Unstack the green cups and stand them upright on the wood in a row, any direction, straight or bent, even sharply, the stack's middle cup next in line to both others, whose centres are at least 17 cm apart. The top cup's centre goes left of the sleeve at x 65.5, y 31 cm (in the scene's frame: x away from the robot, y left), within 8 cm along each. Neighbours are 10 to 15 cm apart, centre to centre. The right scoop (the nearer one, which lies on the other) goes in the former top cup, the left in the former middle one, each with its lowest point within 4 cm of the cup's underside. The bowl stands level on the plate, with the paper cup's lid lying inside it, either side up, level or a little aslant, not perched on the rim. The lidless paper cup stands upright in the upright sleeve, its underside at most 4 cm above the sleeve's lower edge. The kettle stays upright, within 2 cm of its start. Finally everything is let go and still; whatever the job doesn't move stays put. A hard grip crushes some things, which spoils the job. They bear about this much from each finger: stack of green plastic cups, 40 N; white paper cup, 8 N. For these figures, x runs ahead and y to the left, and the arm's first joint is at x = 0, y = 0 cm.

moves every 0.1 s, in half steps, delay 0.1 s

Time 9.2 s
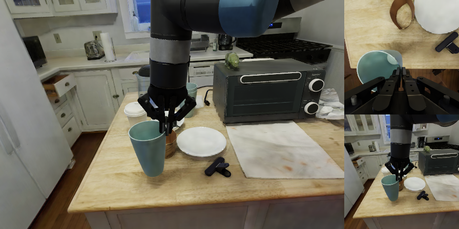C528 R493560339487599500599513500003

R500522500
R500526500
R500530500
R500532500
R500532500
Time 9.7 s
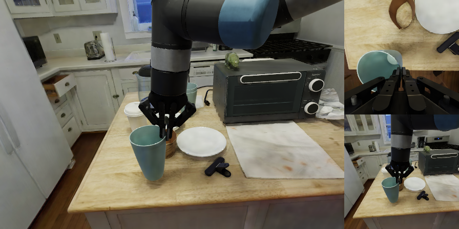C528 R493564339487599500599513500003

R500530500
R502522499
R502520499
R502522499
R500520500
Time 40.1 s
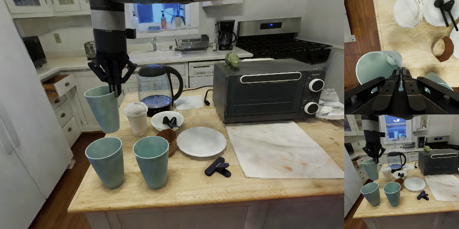C528 R458547370488599500599512495003

R500518500
R500518500
R500520500
R500520500
R500520500
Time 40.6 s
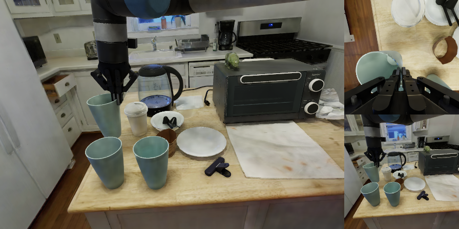C528 R458553370488599500599512495003

R500520500
R500522500
R500522500
R500524500
R500526500
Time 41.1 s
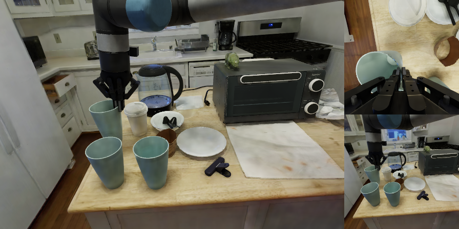C528 R458558370488599501599512495003

R500528500
R500528500
R500526500
R500526500
R500528500
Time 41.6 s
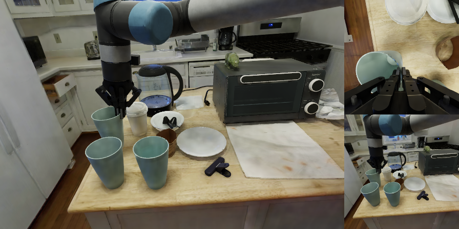C528 R458564370488599501599512495003

R500528500
R500528500
R500526500
R500524500
R500516500
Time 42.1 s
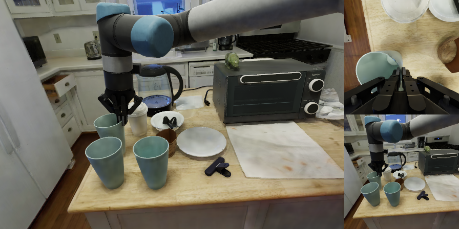C528 R458570369488599501599512495003

R500510500
R500506500
R500506500
R498502501500500500518
R498500501500500500518
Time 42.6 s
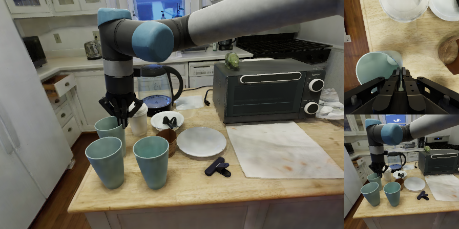C528 R458572369488599501599512495004

R500498500500500500517
R500498500500500500506
R500486500
R498474501
R504452502504498499500
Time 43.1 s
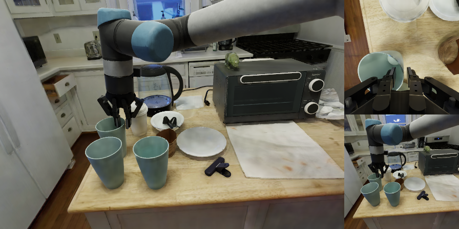C528 R458572369488599500599512495022

R511434505509496499500
R513434506510494501500
R512450507510494501500
R505472504506496501500
R501482502
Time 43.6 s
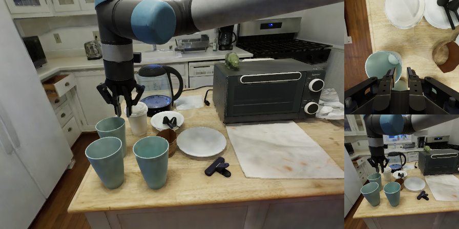C528 R460562371489599505599511498022

R499490498
R499492498
R499492498
R499490498
R499492498
R499496498
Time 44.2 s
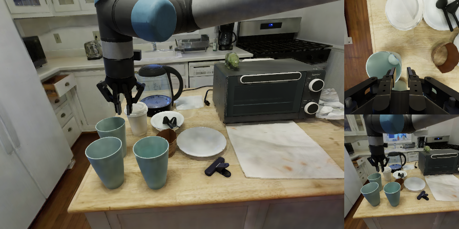C528 R461561371489599506599512499022

hold
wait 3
R505504504503498501500
R517516518507494500500
R537532538513490501500
R560548554519486500500
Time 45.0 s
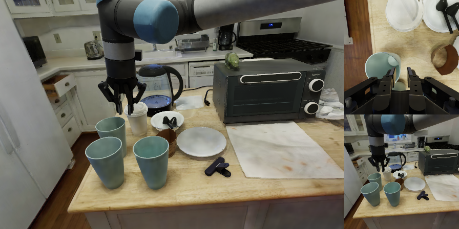C528 R462562373488599509599512502022

R581556562525482498500
R596562562528480496500
R608560556530480495500
R614558547529482493500
R614548535526484492500
